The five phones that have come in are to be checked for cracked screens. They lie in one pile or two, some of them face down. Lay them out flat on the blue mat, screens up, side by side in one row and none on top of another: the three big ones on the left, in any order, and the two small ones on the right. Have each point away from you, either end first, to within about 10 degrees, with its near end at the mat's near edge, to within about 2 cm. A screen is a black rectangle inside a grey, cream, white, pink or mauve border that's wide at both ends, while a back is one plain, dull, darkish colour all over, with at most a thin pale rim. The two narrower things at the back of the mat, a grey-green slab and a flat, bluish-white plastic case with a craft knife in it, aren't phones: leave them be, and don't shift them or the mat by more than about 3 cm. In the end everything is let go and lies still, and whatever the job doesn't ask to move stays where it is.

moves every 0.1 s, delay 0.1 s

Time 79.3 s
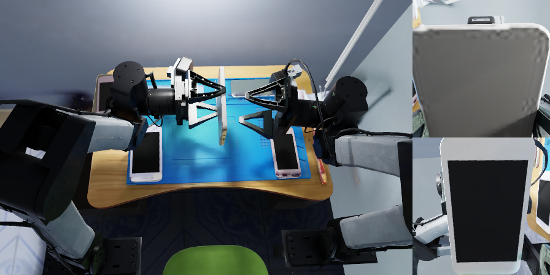C567 R526639321400503508503600496098 L515642328600501505501400507083

L500493498
L500495499
L500497499
hold
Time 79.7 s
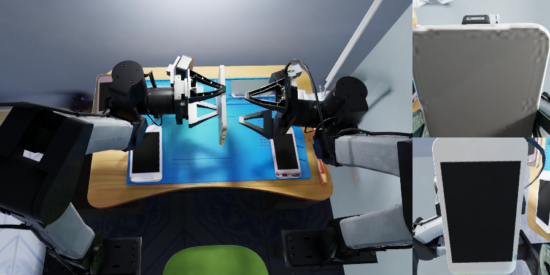C567 R526639321400503508503600497098 L514640328600500504500400505083

hold
hold
R498500498499499501500
R496501497
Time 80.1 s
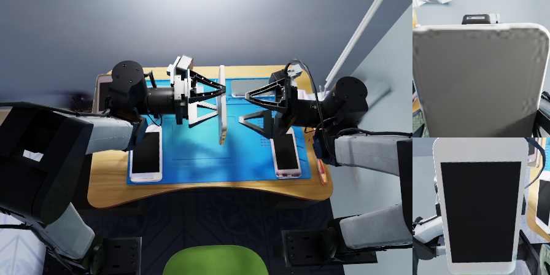C567 R526639321400502507502600498098 L514640327600500504500400505083

R495501496498498501500
R494500495498498501500
R494500495498498501500
R494500495497498501500
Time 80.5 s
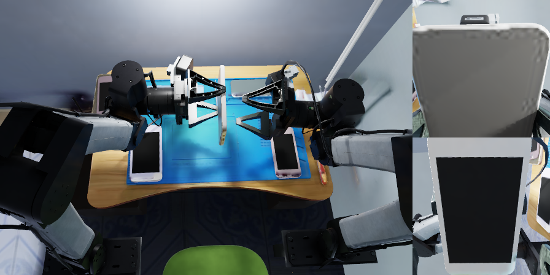C567 R524639319400502504502600499098 L514640327600500504500400505083

R494501497497499501500
R493500498497500501500
R494500498497500500500
R493500500497501500500
